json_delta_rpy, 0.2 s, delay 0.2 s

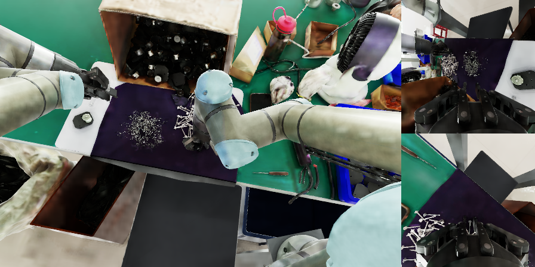R 376 -103 19, 0 0 -100, -33 94 0, 20. L 537 152 113, -5 -67 -74, 6 74 -67, 26. Camera 81 19 747, 42 -15 -90, -18 -98 8

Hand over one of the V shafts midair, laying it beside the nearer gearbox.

{"right": {"position": {"x": 0.4, "y": 1.3, "z": 8.0}, "rotation": {"roll": 0.9, "pitch": 0.2, "yaw": -0.5}, "grip": 0.00}, "left": {"grip": 0.29}}
